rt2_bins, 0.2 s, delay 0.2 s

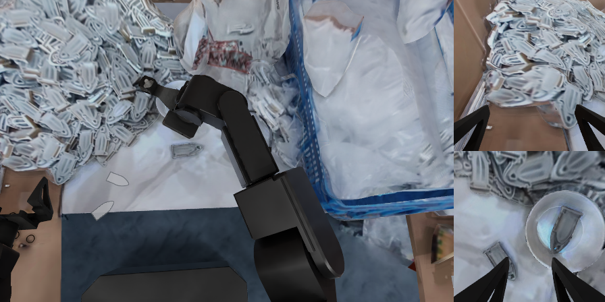R 581 -128 80, 20 28 -94, 88 -48 4, 49. L 451 220 71, 94 -2 -35, -2 -100 -1, 99. Camera 326 -181 685, 27 -7 -96, -8 -100 5

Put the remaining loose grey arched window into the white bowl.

0 116 126 113 119 135 170 104 128 128 128 128 128 128 1
